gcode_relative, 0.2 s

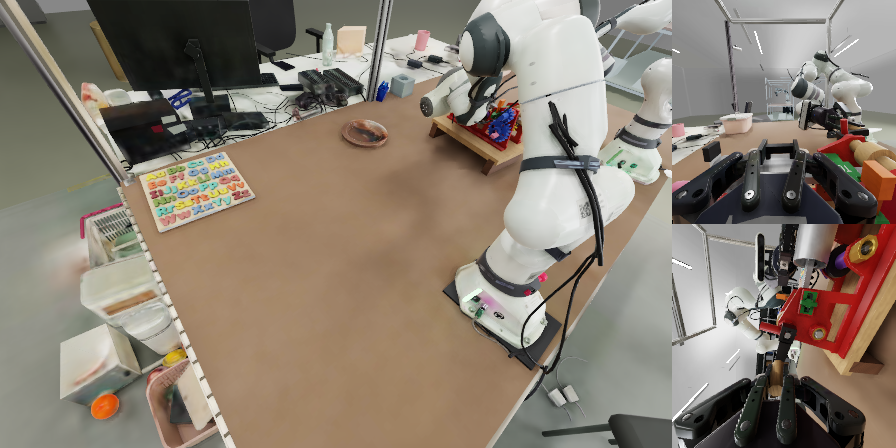R 258 -190 217, -17 98 -6, 17 -3 -98, 20. L 470 -101 229, -12 -99 1, -99 12 -3, 45. Camera 4 1086 669, 47 -45 -76, -62 -78 7

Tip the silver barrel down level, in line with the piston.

T1 G91 G1 X2.6 Y-0.1 Z-18.0 A0.0 B0.0 C0.0 S0.2
T2 G91 G1 X0.0 Y0.0 Z0.0 A0.0 B0.0 C0.0 S5.2
